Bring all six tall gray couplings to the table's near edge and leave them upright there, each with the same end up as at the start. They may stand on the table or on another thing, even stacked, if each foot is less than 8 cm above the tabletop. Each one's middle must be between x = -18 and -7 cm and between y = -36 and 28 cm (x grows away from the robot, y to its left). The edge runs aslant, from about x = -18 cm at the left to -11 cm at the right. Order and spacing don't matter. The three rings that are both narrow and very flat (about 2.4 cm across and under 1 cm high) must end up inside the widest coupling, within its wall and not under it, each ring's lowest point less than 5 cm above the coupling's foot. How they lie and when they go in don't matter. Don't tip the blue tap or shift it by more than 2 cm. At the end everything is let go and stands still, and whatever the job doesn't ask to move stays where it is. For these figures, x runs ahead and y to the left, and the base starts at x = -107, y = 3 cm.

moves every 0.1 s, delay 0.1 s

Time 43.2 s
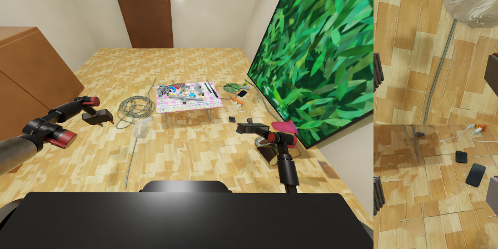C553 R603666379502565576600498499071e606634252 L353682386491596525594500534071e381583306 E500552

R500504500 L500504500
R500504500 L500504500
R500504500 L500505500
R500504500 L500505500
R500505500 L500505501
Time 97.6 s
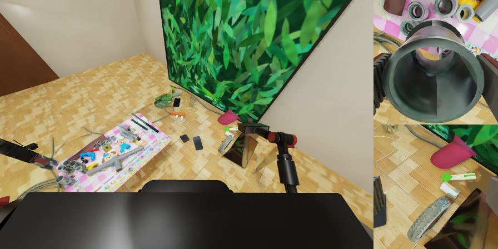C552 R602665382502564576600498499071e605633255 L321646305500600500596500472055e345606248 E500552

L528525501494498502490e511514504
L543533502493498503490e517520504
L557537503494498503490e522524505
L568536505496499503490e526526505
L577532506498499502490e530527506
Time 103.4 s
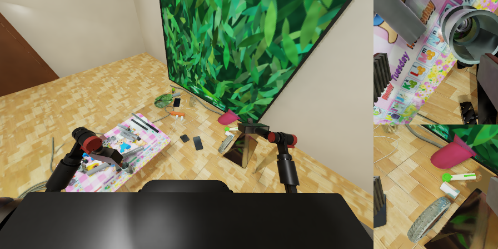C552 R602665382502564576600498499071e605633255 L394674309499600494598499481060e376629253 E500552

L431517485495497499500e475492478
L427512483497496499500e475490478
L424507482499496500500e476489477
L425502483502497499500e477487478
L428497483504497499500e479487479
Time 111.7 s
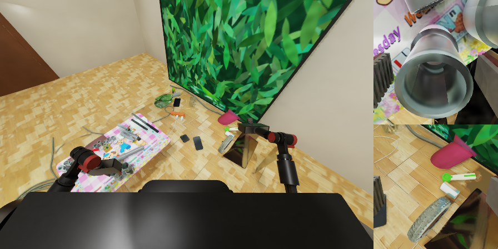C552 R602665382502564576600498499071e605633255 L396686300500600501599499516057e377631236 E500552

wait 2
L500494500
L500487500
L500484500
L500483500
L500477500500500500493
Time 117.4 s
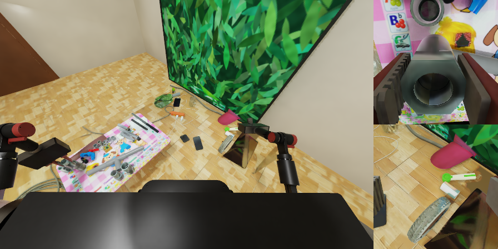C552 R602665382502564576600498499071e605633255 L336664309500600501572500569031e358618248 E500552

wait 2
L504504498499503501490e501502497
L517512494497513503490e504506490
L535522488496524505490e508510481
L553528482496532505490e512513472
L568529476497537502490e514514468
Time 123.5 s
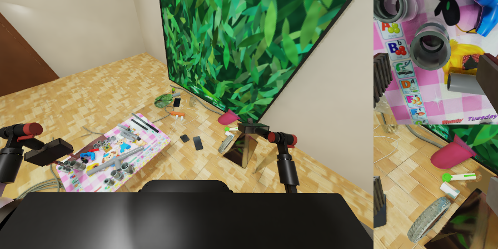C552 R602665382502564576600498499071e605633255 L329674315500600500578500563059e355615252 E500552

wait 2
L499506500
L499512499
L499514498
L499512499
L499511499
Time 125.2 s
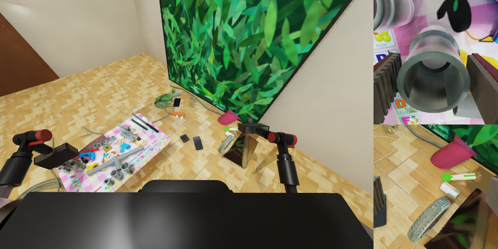C552 R602665382502564576600498499071e605633255 L328686315500600501578500563043e357617251 E500552

L500500500500500500489
L500501500500500500489
L500494500
L500486500
L500470500
L500456500
L500452500
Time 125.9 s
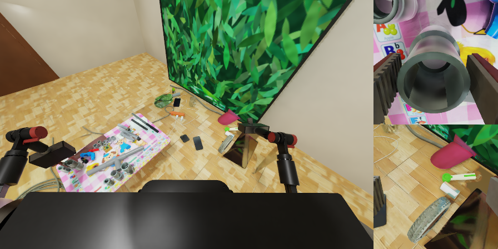C552 R602665382502564576600498499071e605633255 L328675314500600500578500563043e355615251 E500552

L499451500
L499473500
L500494501
L500500500
hold
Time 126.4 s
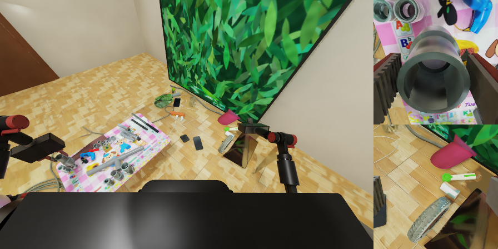C552 R602665382502564576600498499071e605633255 L327662315499600501578500563043e353613253 E500552

hold
L503503498500502500490e502503498
L512508493499507501490e506508493
L524514487497512502490e511514487
L535518480497517502490e517520481
L543520474497520501490e522523475
L549519468497521500490e525523470
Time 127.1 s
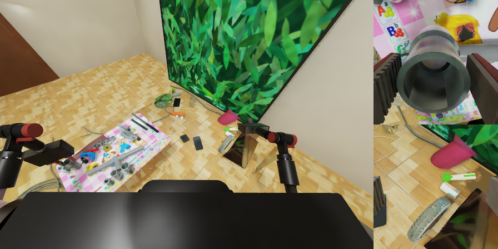C552 R602665382502564576600498499071e605633255 L342669307497600497591504541043e360619245 E500552

L551515465499521500490e528522465
L551511463500520499490e529519463
L548505464501518498490e528515464
L542501465501515497490e526511466
L534497471501511497490e522507472
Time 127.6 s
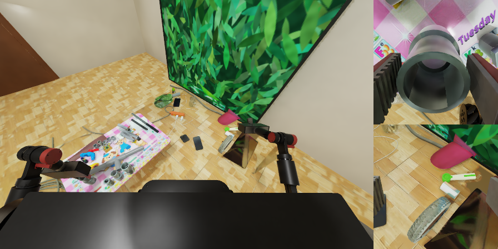C552 R602665382502564576600498499071e605633255 L369673289498600499600502505043e373628228 E500552

L524496477501508498490e517504478
L514497486501505499490e510502486
L505500495e504501494
hold
hold
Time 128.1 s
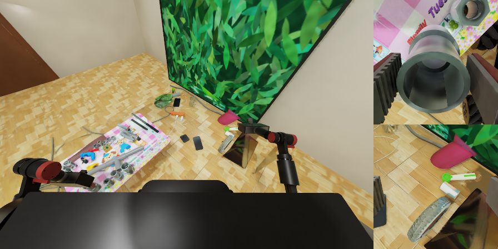C552 R602665382502564576600498499071e605633255 L376671282500600501600500498043e379630220 E500552

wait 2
L500506500
L500512500
L500514499
L500514499
L500514499
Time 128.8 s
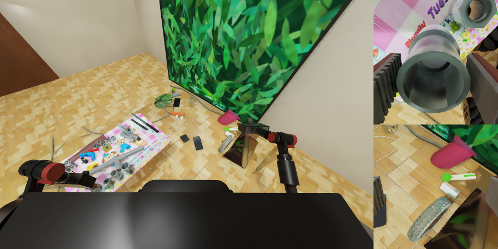C552 R602665382502564576600498499071e605633255 L376677282500600501600500497043e380630218 E500552

L500514500
L500510500e508503498
L500510499e509503498
L500513500
L500510500
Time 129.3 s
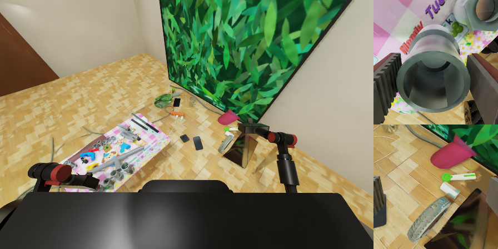C552 R602665382502564576600498499071e605633255 L376683282500600501600500497043e383630216 E500552

L501507500
L500506500
L500505500
L500504500
L500502500500500500515
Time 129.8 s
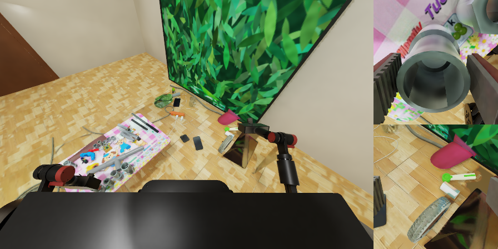C552 R602665382502564576600498499071e605633255 L376686282500600501600500497043e384630215 E500552

L500501500500500500515
L500501500500500500509
hold
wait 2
L500493500
L500486500
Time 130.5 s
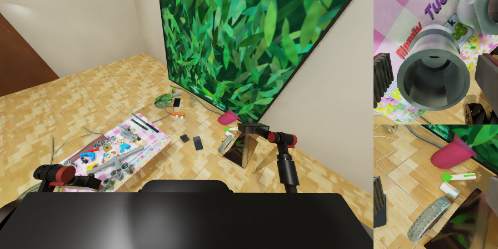C552 R602665382502564576600498499071e605633255 L376686282500600500600500497057e383630215 E500552

L500484500
L500484500
L500470500500500500493
L500456501500499500493e498505526
L500474502e501504519
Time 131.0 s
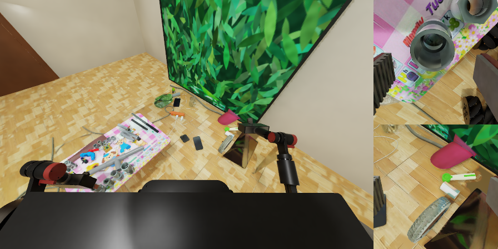C552 R602665382502564576600498499071e605633255 L376670281500600500600500498052e382630219 E500552

L500494502
hold
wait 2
L499502501500501500500e498500501
L494505507499504500500e495499505
L488509514499507500500e490499511
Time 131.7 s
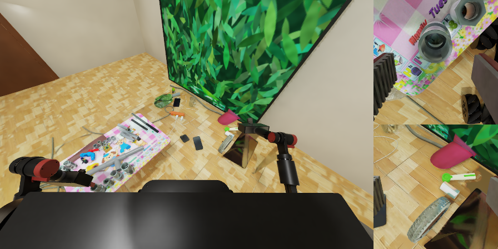C552 R602665382502564576600498499071e605633255 L375670283500600500600500496052e380631225 E500552

L482512520498508501500e486497515
L477514524498510501500e482495520
L471514528498511501500e480493523
L465514529498511500500e477491526
L460512531499511500500e476488527
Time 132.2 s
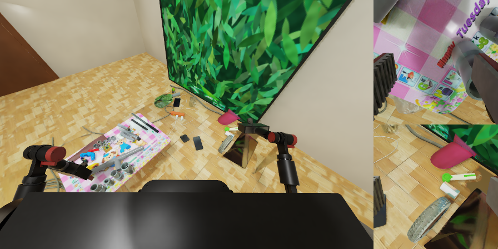C552 R602665382502564576600498499071e605633255 L361677296499600496597500476052e371627235 E500552

L455510530499510500500e475486528
L452507529499508500500e475483529
L451503527500507499500e476481526
L450501523501506499500e478480524
L452498519502504499500e480480520
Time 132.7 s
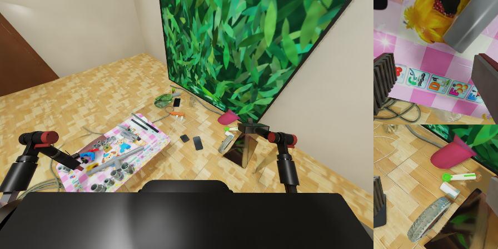C552 R602665382502564576600498499071e605633255 L336681310499600495592499460052e359619248 E500552

L456495516503503499500e482481517
L461494513503502500500e485482514
L467494509502501500500e488485511
L476495506502501500500e491489508
L487496503e495494503
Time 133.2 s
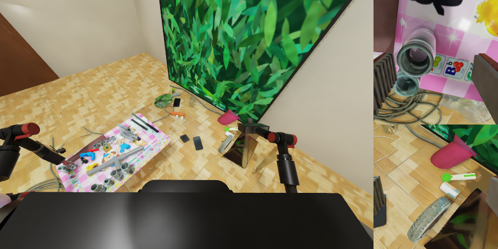C552 R602665382502564576600498499071e605633255 L316679316500600499590500456052e351611255 E500552

L495499501e498498501
hold
hold
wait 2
L499506499
L498512498
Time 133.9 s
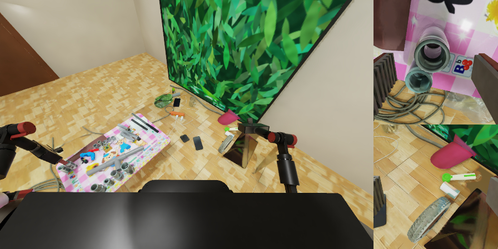C552 R602665382502564576600498499071e605633255 L314679317500600500590500456052e351609256 E500552

L498514498
L498511498
L499511499
L500513500
L500514500
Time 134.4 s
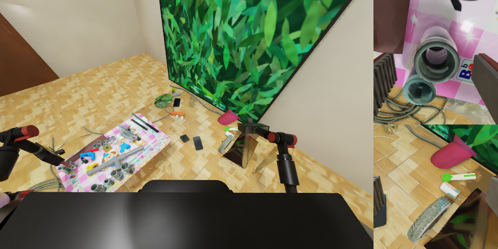C552 R602665382502564576600498499071e605633255 L314685316500600500590500456052e351610256 E500552

L500514500
L500508500
L500505500
L500507500
L500505500500500500470
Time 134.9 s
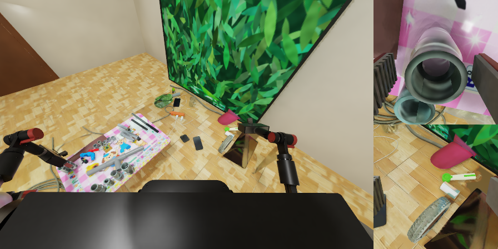C552 R602665382502564576600498499071e605633255 L314690316500600500590500456052e352611257 E500552

L500501500500500500470
L500500500500500500480
L500500500500500500488
L500500500500500500488
L500501500500500500488
L500494500
L500486500
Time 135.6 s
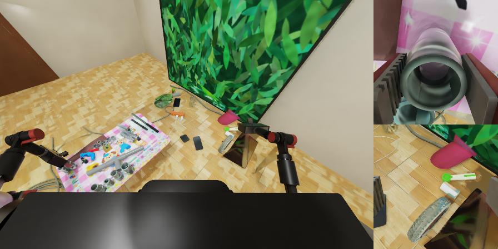C552 R602665382502564576600498499071e605633255 L314690316500600500590500456035e352610257 E500552

L499470500
L499456500
L500452499
L500452499
L499473501
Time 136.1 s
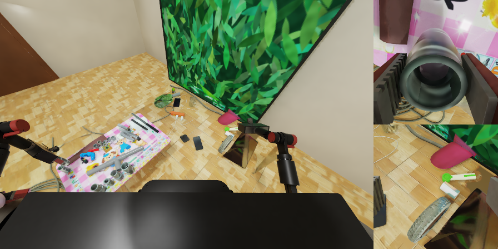C552 R602665382502564576600498499071e605633255 L314668315500600499590500456035e349607256 E500552

L500494500
hold
hold
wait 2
L502502499e501502499
L510506496500501500490e504507495
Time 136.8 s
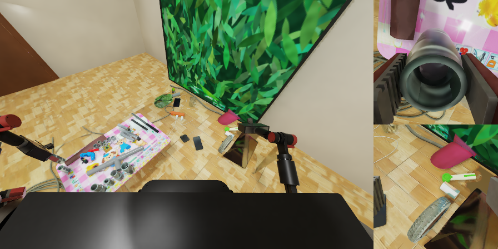C552 R602665382502564576600498499071e605633255 L314666316500600500590500456035e348607255 E500552

L520512492499502500490e508514489
L529516487498502500490e512519484
L536518480498502500490e517523478
L542519474e520525471
L546517469e522524465
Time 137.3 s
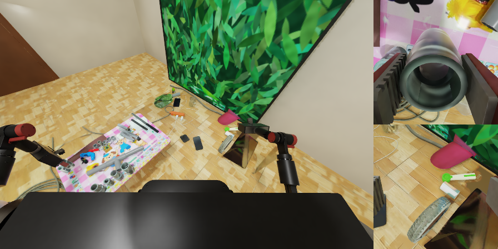C552 R602665382502564576600498499071e605633255 L331674308500600499588499453035e355616245 E500552

L547515462e524522461
L546509460499499500490e526519460
L544505457499497500490e527515458
L540500458501496499490e526511457
L534495459501495499490e525506459
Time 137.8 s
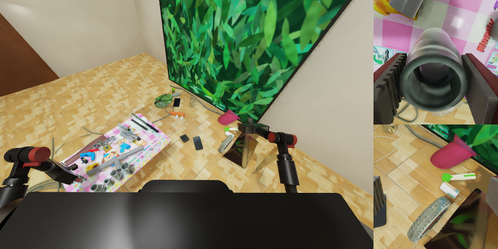C552 R602665382502564576600498499071e605633255 L355677288500600499590499456035e368625225 E500552

L529492464501495500490e522503464
L522492470501496500490e518501470
L515493476500497500490e514499477
L509496486500497500490e508499487
L503499495e504500495
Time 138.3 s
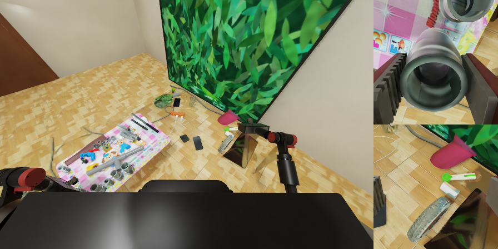C552 R602665382502564576600498499071e605633255 L366673273501600500593499463035e377626211 E500552

hold
hold
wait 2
L500507500
L500512500
L501514499
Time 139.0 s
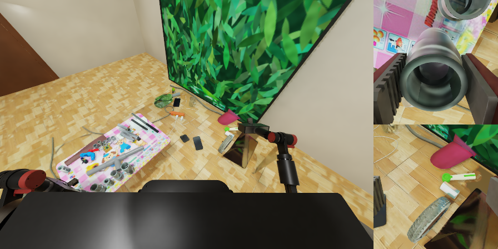C552 R602665382502564576600498499071e605633255 L366675273501600501593500464035e379626209 E500552

L501514499
L500514499
L500514500
L500514500
L500511499
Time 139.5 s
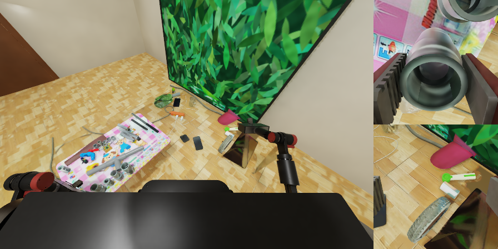C552 R602665382502564576600498499071e605633255 L366682273501600501593500464035e381626207 E500552

L500511500e509503500
L500514500e509504500
L501514500
L501510500
L500507500
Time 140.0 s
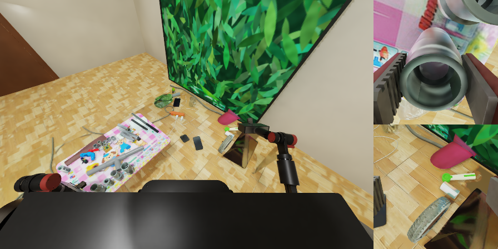C552 R602665382502564576600498499071e605633255 L366689273501600501593500464035e384627206 E500552

L500505500
L500504500
L500502500500500500514
L500501500500500500514
L500500500500501500508
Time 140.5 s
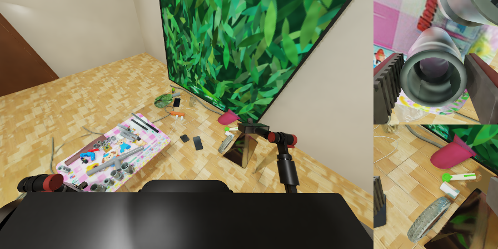C552 R602665382502564576600498499071e605633255 L366690273501600501593500464048e384627206 E500552

hold
hold
hold
L500494500
L500487500
L500484500
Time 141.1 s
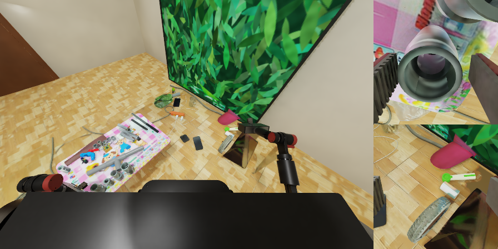C552 R602665382502564576600498499071e605633255 L366688272501600500593499463048e383627207 E500552

L500483500
L500470500
L500456501
L500474500e497504513
L500495501e503503505
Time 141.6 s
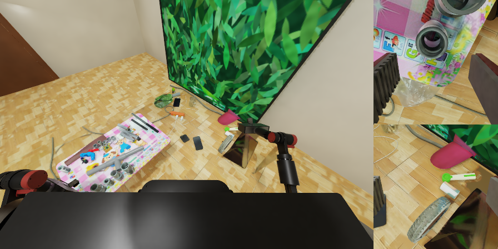C552 R602665382502564576600498499071e605633255 L366672273500600501593500463048e380627210 E500552

hold
hold
hold
L498501502e499501502
L494504507e496501506
L489508513e492501512
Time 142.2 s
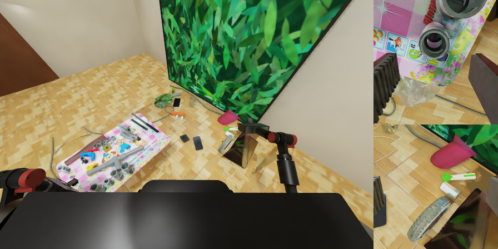C552 R602665382502564576600498499071e605633255 L365674274501600500593499464048e379627213 E500552

L484512519499501500500e488501518
L478514525e484500525
L473514529499500500500e482499529
L469513531e480497532
L464512534499499500500e479494534
